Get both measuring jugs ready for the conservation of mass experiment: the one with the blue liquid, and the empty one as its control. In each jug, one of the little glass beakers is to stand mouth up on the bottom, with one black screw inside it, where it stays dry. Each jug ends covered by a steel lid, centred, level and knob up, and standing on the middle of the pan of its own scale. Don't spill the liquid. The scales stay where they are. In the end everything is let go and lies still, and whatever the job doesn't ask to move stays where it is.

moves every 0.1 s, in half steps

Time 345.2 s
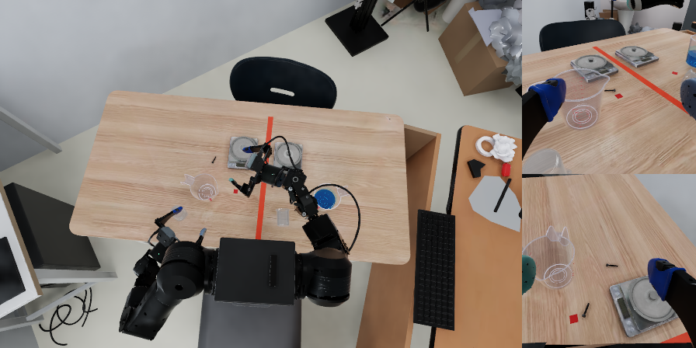C573 R486744334416537540541495591095e552730266 L452755295565500576576498435095e432715223

R513512489488508495470 L488512505492488504473
R529526478475516487470 L473524510483478509473
R536532472469520486481 L464528508479472509485
R536532474469522486500e531494482 L463528510479470511500e497482484
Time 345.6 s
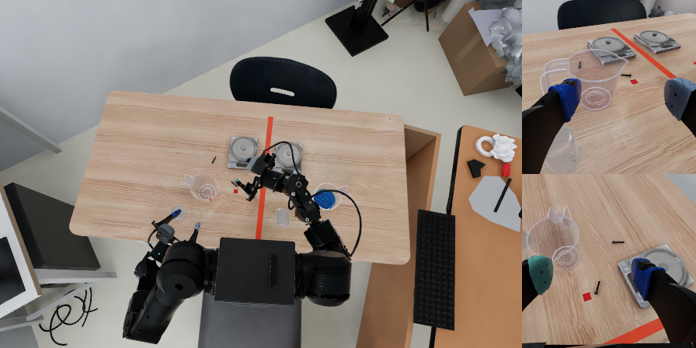C573 R490748330424550541550506586065e554730262 L447760297551512585586495449069e434715221

R534530474469522486500e531492486 L465528510479470511500e493480486
R534532468469518484500 L470530506477474511500
R530528470469518486500 L468530508477472511500
R532530470467520486500 L465528510479470511500
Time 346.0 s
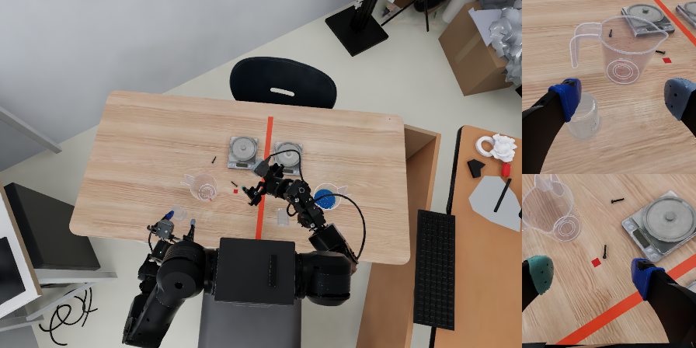C573 R496755325435566538562517576065e558730260 L441767299532531589595495468069e435713218

R534528474467522486500 L463526510479470511500
R532528474467522486500 L463528510479470511500
R532528474467520486500 L465526510479470511500
R530528472467520486500 L465524510481472511500
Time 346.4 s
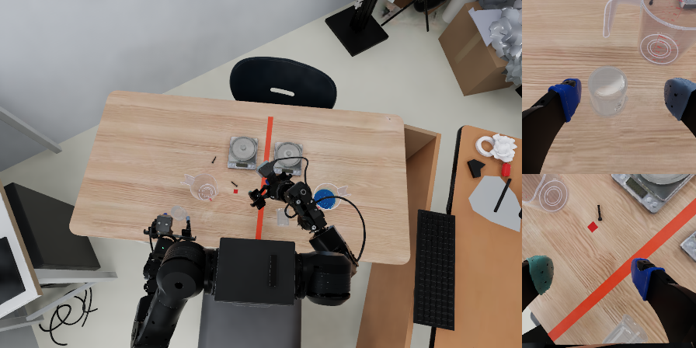C573 R503761320449581530575525561065e558730259 L434774300511548587599499488069e439714217

R530528472469520486500 L479508509492484506500
R530528472469520486500 L490498505500494502500
R530528472467522486500 L494498502
R530528472467522486500 L494498502
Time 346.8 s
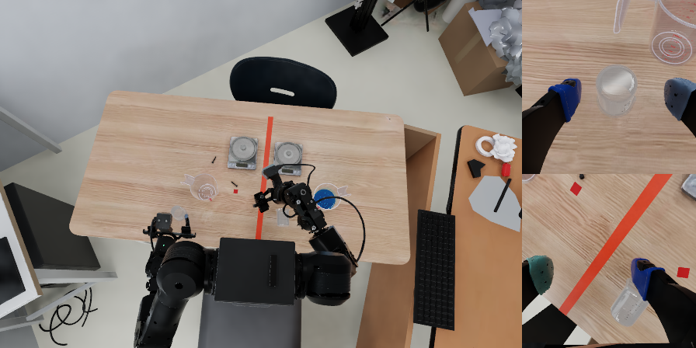C573 R509766314461591518585528544065e558730259 L433775301507550586600500493069e440715217

R530528472467522486500 L494498500
R532528472467522486500e517490517 L494498498
R532528474467522486500e523486523 L494498500
R536530472467518484500
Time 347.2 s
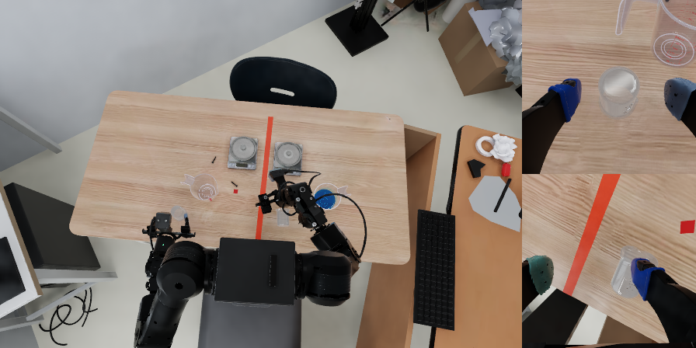C573 R515772309472596502593527525065e559729261 L432775302506550587600500493069e440715217

R534530472469518486500
R527526476473516488500
R523520479477514489500e519486519
R513510489488508495500e523482521
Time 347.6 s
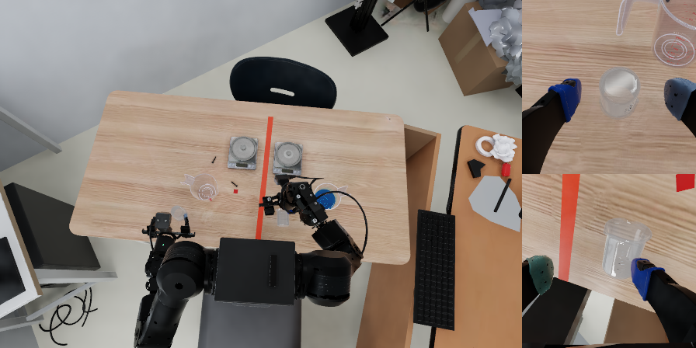C573 R520776304478597488597523512065e561727263 L432775302506550587600500493069e440715217

R516510493492506493500
R513510491490508495500
R511510487488508497500
R511510489488506497500e513488515
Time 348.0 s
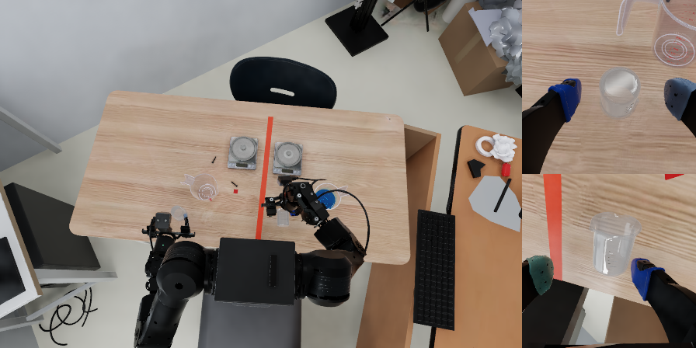C573 R522778302481597484598521507065e562726264 L432774302506550587600500493069e440715217

R511510489488506495500e515486517
R518510493490506493500
R512506493492506496500
R506504496494506498500
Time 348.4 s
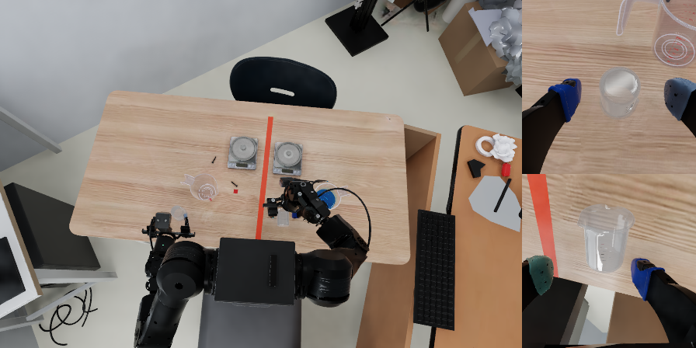C573 R524780301483596480598518504065e564725266 L432774302506550587600500493069e440715217

R504502498
Re506494506
hold
hold
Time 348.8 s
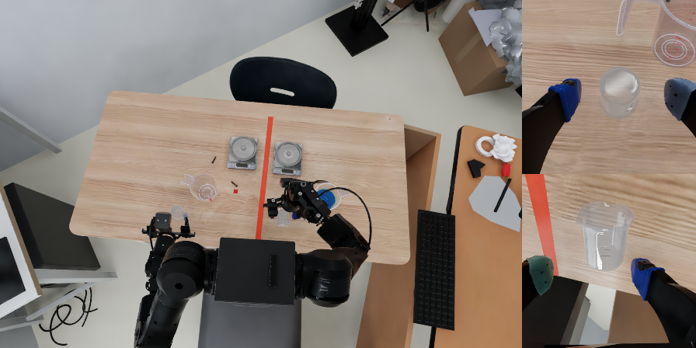C573 R524780300483596478598518503065e565724267 L432774302506550587600500493069e440715217

hold
hold
hold
hold
hold
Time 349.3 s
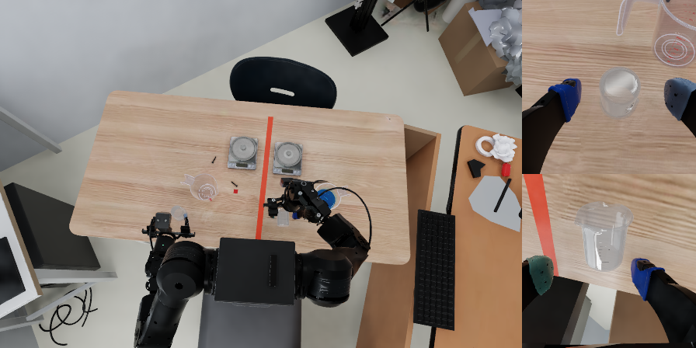C573 R524780301483596478598518502065e564724267 L432774302506550587600500493069e440716217

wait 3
R500514500502500492500 L498516506
R502528498501502484500 L499530514
R500532498499500484500 L501540514
R496528498499498490500 L503540510
